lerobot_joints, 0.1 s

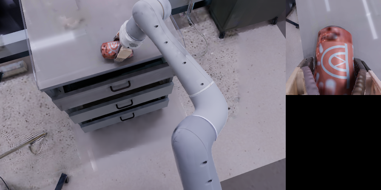R joints 1 47 33 23 -4 93 -56, 745 -91 29, 22 45 -86, 96 -27 10, 65. Camera 244 3 829, 34 -14 -93, -38 -93 0
{"j1.pos": 1.2, "j2.pos": 46.8, "j3.pos": 33.2, "j4.pos": 22.5, "j5.pos": -3.9, "j6.pos": 92.6, "j7.pos": -56.2, "grip.pos": 40}

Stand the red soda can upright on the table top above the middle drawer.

{"j1.pos": 2.7, "j2.pos": 45.7, "j3.pos": 31.8, "j4.pos": 21.2, "j5.pos": -5.0, "j6.pos": 94.1, "j7.pos": -59.0, "grip.pos": 36}
